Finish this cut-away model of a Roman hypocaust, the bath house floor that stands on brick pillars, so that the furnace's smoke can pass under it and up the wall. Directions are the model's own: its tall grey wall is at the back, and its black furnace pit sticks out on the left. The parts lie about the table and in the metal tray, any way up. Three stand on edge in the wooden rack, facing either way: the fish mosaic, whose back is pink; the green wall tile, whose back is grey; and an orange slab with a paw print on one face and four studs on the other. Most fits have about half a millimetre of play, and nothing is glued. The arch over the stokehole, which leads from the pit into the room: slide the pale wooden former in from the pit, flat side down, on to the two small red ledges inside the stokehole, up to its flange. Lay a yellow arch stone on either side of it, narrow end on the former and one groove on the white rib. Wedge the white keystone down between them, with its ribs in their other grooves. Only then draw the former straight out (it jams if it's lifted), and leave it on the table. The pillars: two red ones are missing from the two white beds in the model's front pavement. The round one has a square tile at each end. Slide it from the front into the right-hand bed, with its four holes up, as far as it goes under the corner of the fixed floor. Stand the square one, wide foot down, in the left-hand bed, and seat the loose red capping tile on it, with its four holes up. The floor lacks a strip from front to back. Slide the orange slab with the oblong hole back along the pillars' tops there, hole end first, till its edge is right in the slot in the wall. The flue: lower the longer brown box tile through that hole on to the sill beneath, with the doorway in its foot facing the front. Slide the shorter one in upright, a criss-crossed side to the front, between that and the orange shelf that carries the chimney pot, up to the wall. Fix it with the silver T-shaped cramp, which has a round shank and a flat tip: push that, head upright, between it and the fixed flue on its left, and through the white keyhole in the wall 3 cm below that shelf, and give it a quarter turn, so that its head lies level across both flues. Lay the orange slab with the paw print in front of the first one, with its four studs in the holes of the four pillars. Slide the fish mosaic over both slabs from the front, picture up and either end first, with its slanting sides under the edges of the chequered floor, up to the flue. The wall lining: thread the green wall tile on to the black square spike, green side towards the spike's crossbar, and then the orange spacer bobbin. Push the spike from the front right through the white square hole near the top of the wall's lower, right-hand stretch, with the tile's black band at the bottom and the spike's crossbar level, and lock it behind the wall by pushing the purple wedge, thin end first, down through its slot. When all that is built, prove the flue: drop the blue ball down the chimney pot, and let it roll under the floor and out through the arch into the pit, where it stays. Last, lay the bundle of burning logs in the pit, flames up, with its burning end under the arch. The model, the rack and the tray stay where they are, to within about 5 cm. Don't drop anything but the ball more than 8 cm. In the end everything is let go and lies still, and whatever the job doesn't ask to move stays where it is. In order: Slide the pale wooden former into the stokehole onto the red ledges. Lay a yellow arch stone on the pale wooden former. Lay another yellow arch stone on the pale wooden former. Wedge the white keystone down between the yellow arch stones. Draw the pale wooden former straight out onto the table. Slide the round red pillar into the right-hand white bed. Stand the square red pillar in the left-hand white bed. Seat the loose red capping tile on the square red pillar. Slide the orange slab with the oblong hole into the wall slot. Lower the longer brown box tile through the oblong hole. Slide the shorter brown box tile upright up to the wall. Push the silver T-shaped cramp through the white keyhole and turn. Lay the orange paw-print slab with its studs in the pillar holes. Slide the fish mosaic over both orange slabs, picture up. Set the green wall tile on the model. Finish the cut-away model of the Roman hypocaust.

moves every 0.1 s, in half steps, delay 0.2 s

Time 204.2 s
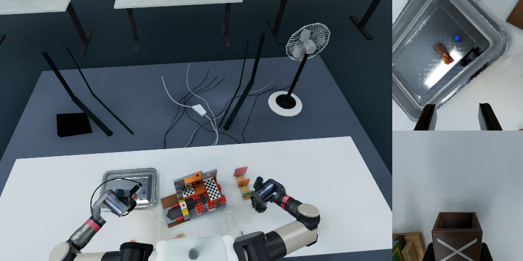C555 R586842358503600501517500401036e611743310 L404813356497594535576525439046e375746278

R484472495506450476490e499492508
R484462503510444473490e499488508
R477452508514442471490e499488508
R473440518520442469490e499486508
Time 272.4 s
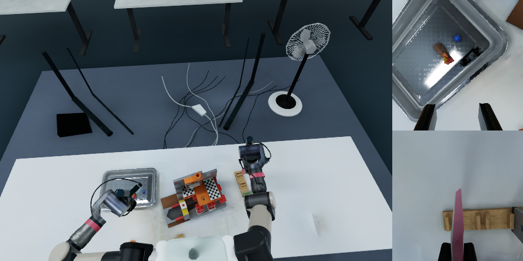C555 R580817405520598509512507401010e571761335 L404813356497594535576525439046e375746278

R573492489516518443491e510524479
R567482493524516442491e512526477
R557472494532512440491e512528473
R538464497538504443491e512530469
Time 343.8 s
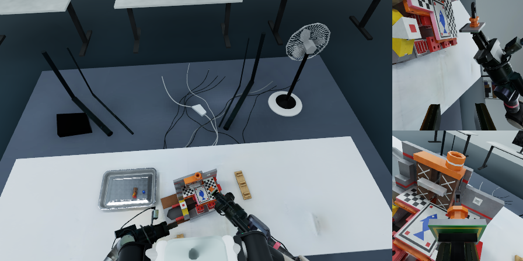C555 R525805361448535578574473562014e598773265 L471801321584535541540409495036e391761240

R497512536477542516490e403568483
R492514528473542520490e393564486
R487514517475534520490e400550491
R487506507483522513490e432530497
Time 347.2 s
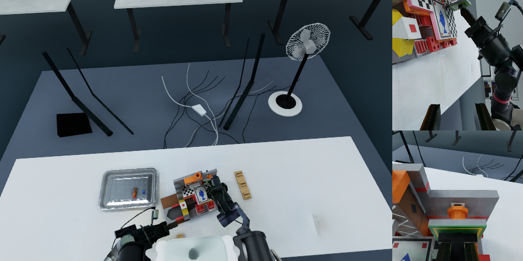C555 R520812381471549582594499534014e575790276 L471801321584535541540409495036e391761240

R498500504
R498500504
R498500504
R498500504
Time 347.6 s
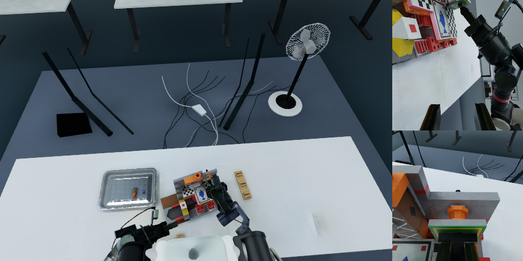C555 R519812381471549582594499534014e574790277 L471801321584535541540409495036e391761240

R498500504
R498500504
R498500504
R498500504
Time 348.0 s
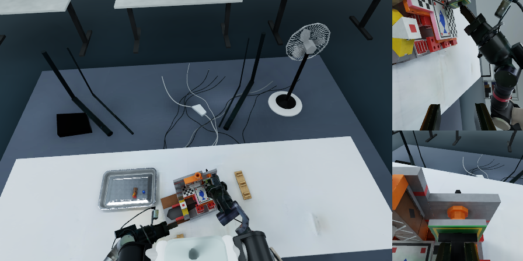C555 R519812382471549582594499534014e574790278 L471801321584535541540409495036e391761240

R498500506
R498500506
hold
hold
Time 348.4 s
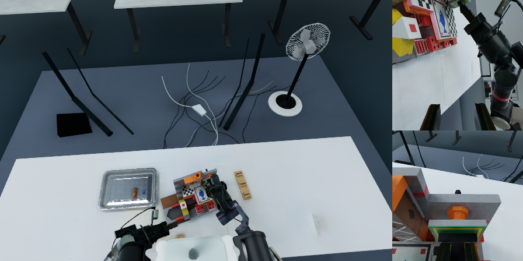C555 R519812383471549582594499534014e574790278 L471801321584535541540409495036e391761240

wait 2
R500500502500500500514
R500500502500500500513
R500500500500500500511
hold
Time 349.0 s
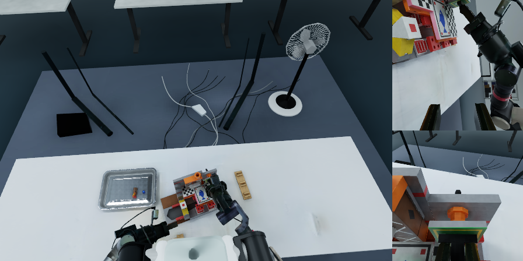C555 R519812383471549582594499534025e574790278 L471801321584535541540409495036e391761240

hold
hold
R507492484e509496487
R517474453e525488462
R520470443e531486456
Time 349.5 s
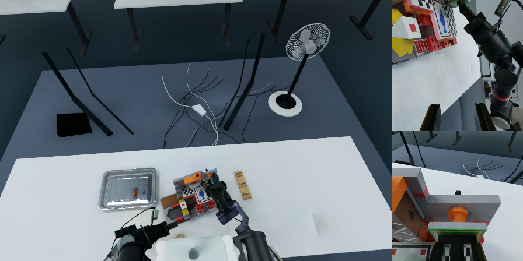C555 R519811382471549582594499534026e575789277 L471801321584535541540409495036e391761240

R510486467e518490475
R505498490
hold
hold
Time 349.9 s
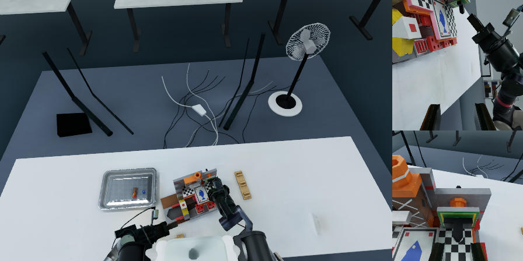C555 R521807375471549582594499534026e578788272 L471801321584535541540409495036e390761240

hold
L504504494500504502500e498502504
L516516473496516506500e493502516
L528532446491532513500e486504529
L528550422486544523500e479504543
L515566405484552533500e474500554
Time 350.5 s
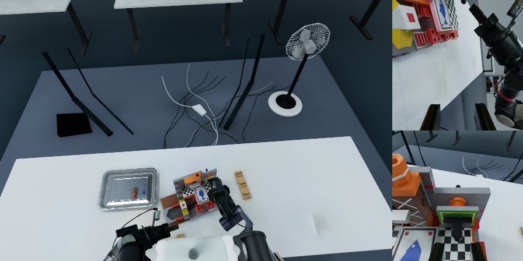C555 R522807375471549582594499534026e578788272 L474805315587541529544411493036e389761243

L487580397481556543500e472498562
L451590400482556553500e473492566
L412594416485550565500e473488568
L378588437489544573500e475482566
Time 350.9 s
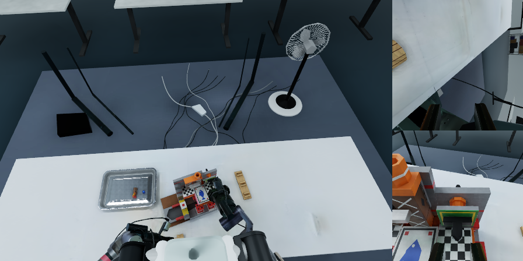C555 R522807375471549582594499534026e578788272 L471822294573567490565426483036e384760254

L358570464495536574500e477478565
L348550489501528572500e480476557
L353530510505522569500e485476549
L372514521508516559500e489480541
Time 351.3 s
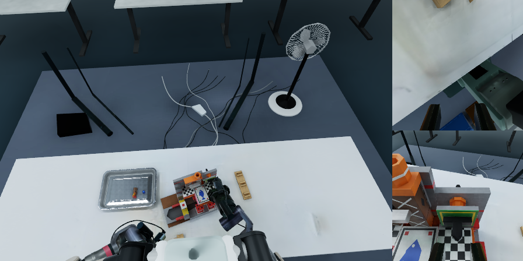C555 R522807375471549582594499534026e578788272 L442837285523593472589468466036e379757266

L404502523509510543500e492482530
L443498516506504524500e495488518
L479498509503502508500e497494508
L496500502
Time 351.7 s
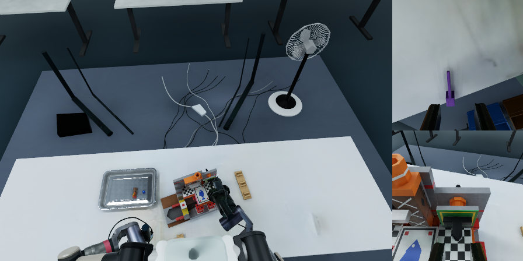C555 R522807375471549582594499534026e578788272 L421839289490597476591499459036e377753272

L502500500
hold
hold
L502508498500500500485
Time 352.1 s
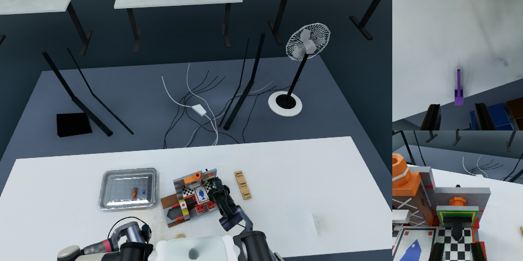C555 R522807375471549582594499534026e578788272 L421839289489597477591500459036e377752273

L500516498500500500485
L500520496500500500491
L500520496
L500520494
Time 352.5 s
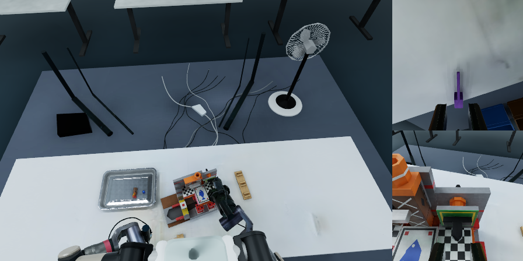C555 R522807375471549582594499534026e578788272 L421841289489597477591500458022e377754272

L500520494
L500520494
L500518496
L498518496
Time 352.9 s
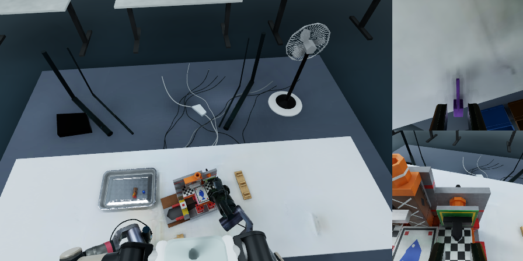C555 R522807375471549582594499534026e578788272 L421845288489597477591500458022e378756271

L498520494
L498520494
L500518494
L500512496
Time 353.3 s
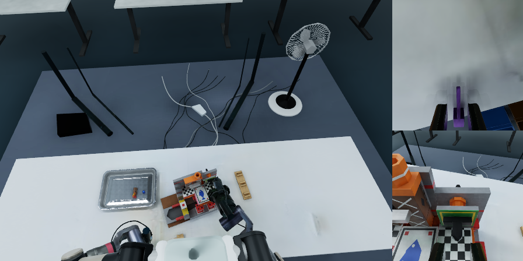C555 R522807375471549582594499534026e578788272 L420849287489597477591500458022e379757271

L500504498498500500478
L500502500498500500478
L502500500500500500491
hold
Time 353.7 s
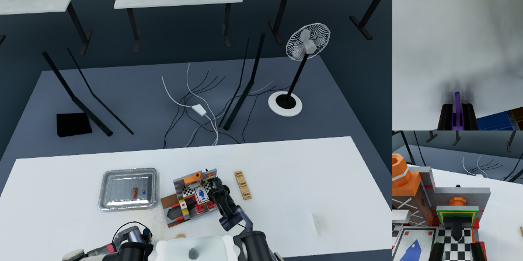C555 R522807375471549582594499534026e578788272 L420850287489597476591500458003e380758270

hold
hold
L502492500
L502484500
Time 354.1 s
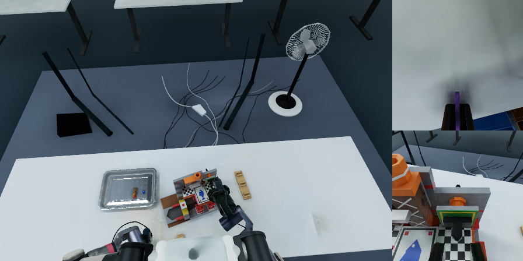C555 R522807375471549582594499534026e578788272 L420850287489597476591500458003e380758271

L498480500
L496480500
L496480500
L498480502
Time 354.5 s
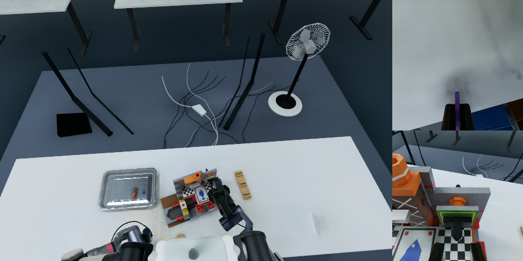C555 R522807375471549582594499534026e578788272 L421847287489597476591500458003e379756271

L498480502
L498482502
L498490500
hold
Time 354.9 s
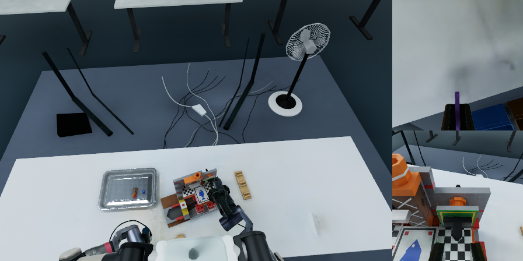C555 R522807375471549582594499534026e578788272 L421843287489597476591500458003e378754271

hold
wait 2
L498470500
L500440500
L500456502
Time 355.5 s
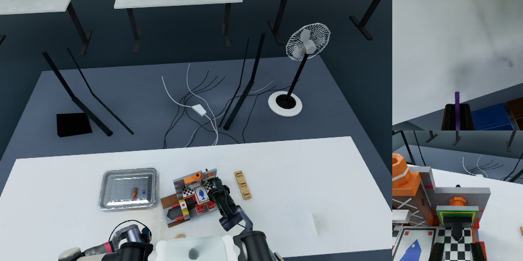C555 R522807375471549582594499534026e578788272 L420841286489597476591500459003e377753271

L500488502
hold
hold
hold
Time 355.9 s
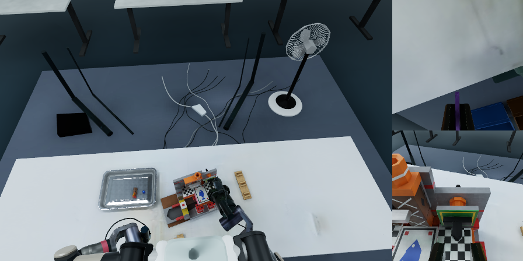C555 R522807375471549582594499534026e578788272 L420835287489597477591500458003e376750272

L502502506500496500497e502504500
L508510527500484498497e506516502
L520518558502468494497e514532507
L532520586505452488497e519544509
L544516609503440480497e527554512
L557506628502428472497e535562516
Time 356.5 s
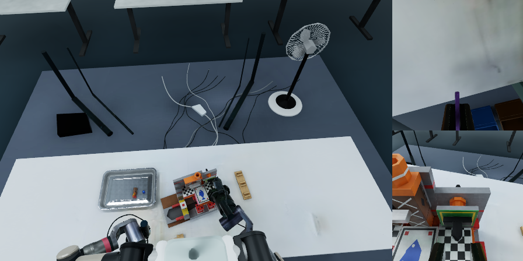C555 R522807375471549582594499534026e578788272 L424838296498597475598496479003e379755274

L568490643499420462497e543564521
L576470652495416452497e548564525
L573452653492414443497e552562526
L566436649490420437497e554556526
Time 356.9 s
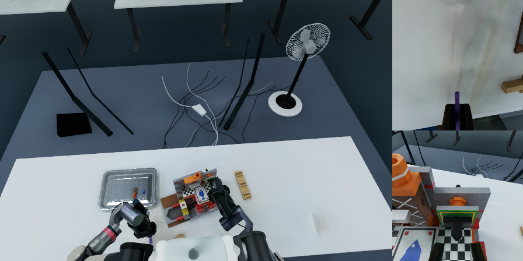C555 R522807375471549582594499534026e578788272 L438837323536592482590471534003e386767277

L555426636489426433497e554550526
L540424621489436435497e550540524
L523430598490448443497e545532521
L513444573493462455497e535522516
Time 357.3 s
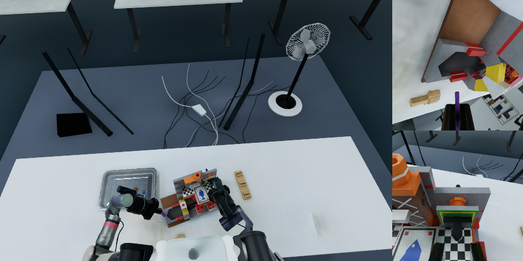C555 R522807375471549582594499534026e578788272 L449823350577564506540446574003e396777282

L505466542496478472497e521514510
L501486518499492488497e510504507
L500496506
hold
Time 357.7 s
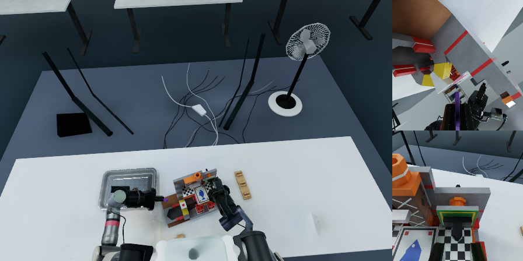C555 R522807375471549582594499534026e578788272 L451815360587547518514443581003e401781284

hold
hold
R500470500
R500440500
R500452504
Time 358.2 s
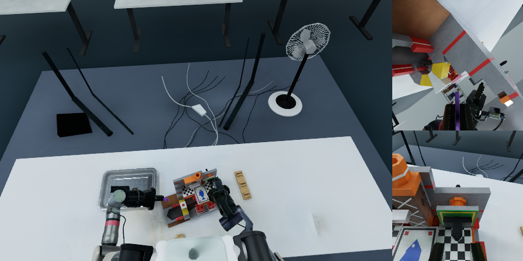C555 R522806374471550582594499534026e579788273 L451815360587546518514443581003e402781284

R500484502
hold
hold
R482500499502494498500e497502508
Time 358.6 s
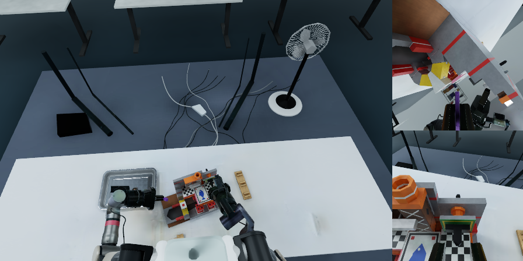C555 R522800375471549582594499534026e579788276 L451815360587546518513443581003e402781285

R434498495507476490500e494504530
R377496485513452483500e490506559
R334494468520434475500e484502581
R317498449526424468500e481498595
R324506432533420462500e477492599
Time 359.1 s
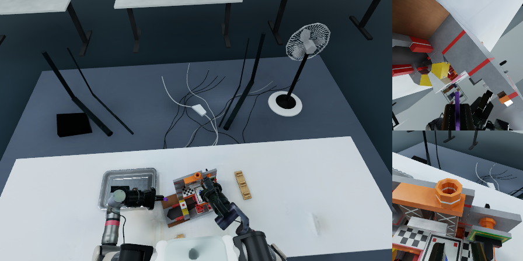C555 R500800371453547574579484560026e577788285 L451815360587546518513443581003e402781285

R349516421535422462500e479484593
R383524424535432464500e480480583
R422524438530448472500e483480565
R456518463519468481500e489486539
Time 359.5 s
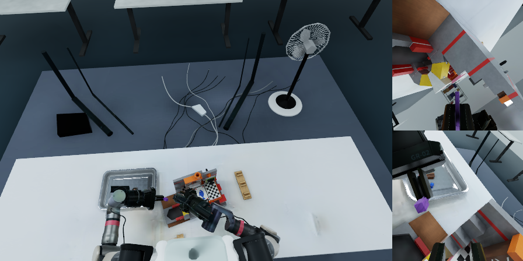C555 R469803356430548553529451582026e574786301 L451815360587546518513443581003e402781285

R483508487507486492500e495494518
R496502498
hold
hold
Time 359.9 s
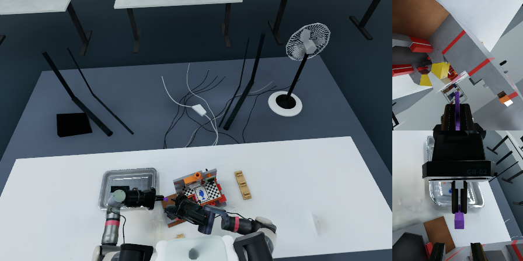C555 R464806351427550547513443581026e572784308 L451815360587546518513443581003e402781285

hold
R492502505500500500505
R485506509500500500505
R479504509
R481504507
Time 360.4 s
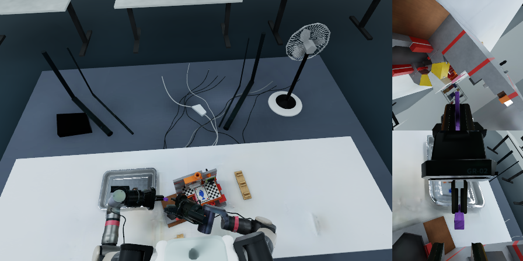C555 R463807352427550547513443581030e571784308 L451815360587546518513443581003e402781285

R484504505
R486504505
R488504505
R488504503
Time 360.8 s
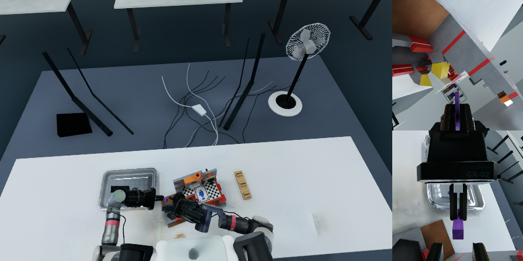C555 R460808354427550547513443581030e568785309 L451815360587546518513443581003e402781285

R488504503
R488502503
R492500501
R492502501
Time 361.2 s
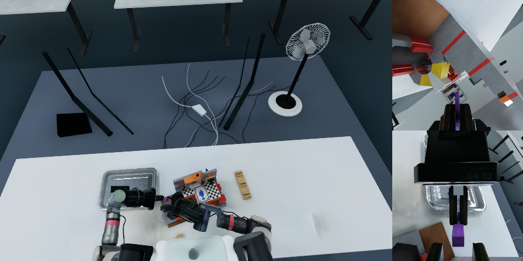C555 R458809355427550547513443581030e567785310 L451815360587546518513443581003e402781285

R492502501502498502500
R492502501
R494502502
R494502502
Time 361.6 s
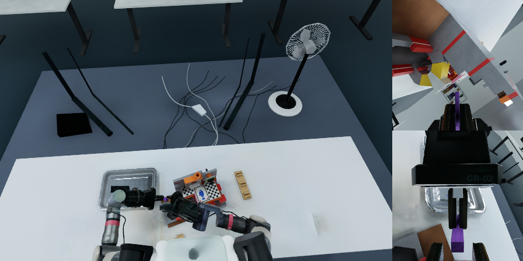C555 R457809355427549547513443581030e566785310 L451815360587546518513443581003e402781285

R492500501
R494502502
R494500500
R494502500
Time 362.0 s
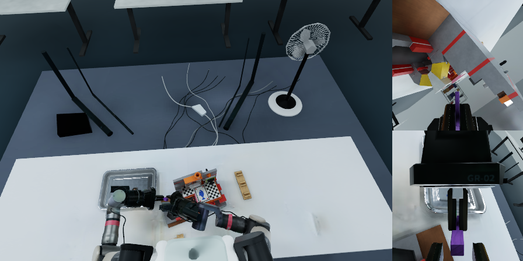C555 R456810356427549547513443581030e565785310 L451815360587546518513443581003e402781285

R492500499
R494500502
R494500502
R494502502
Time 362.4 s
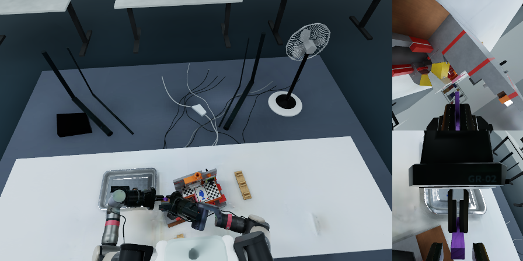C555 R456810356427549547513443581030e564785311 L451815360587546518513443581003e402781285

R492502499
R494500500
R496498500502500500470
R496498500502500500470
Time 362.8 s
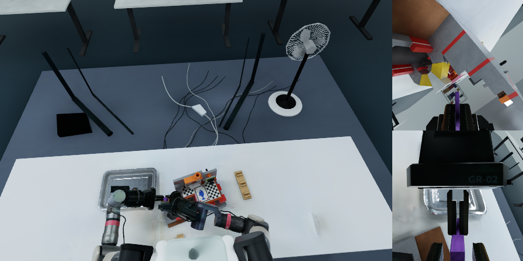C555 R455811357427549547513443581030e564785311 L451815360587546518513443581003e402781285

R496500498500500500483
R498500498500500500487
R498500498500500500488
R498500498500500500488
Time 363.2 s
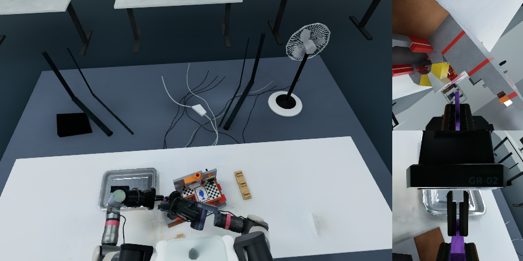C555 R455811357427549547513442580013e563785311 L450815360587546518513443581003e402781285

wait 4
L500500500500500500514
L500500500500500500511
L500500500500500500508
hold
hold
hold
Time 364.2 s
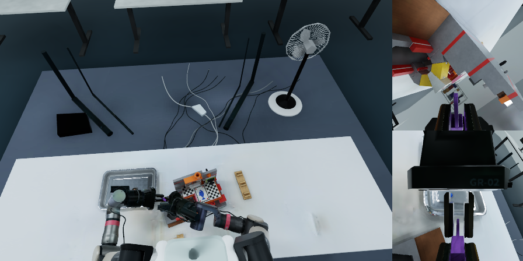C555 R454811357427549547513442581013e563785310 L450815360587546518513443581014e400780284

L466486494e484490495
L409454482e459470487
L391446480e451464485
L436470492e473480490
L482494497
hold
